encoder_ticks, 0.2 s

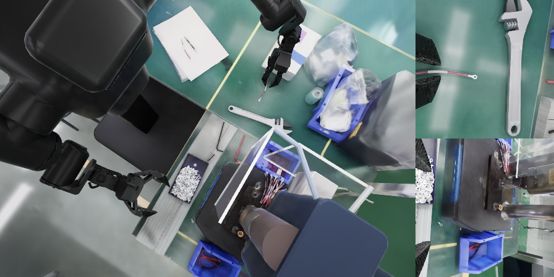R joints 60 -10 -4 -145 -7 25 2, 268 -234 177, 81 10 -57, 13 -99 1, 95. L joints -2 60 -23 -76 1 -2 -58, 344 409 33, 10 -41 -90, -97 -24 0, 17. Camera 343 -85 1038, -9 14 -99, 84 55 0
2727,1936,2002,402,1966,2328,2071,95,2030,2729,1790,1181,2055,2027,1390,17

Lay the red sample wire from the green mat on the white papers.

2727,1936,2002,402,1966,2328,2071,95,2022,2720,1785,1197,2050,2016,1388,18
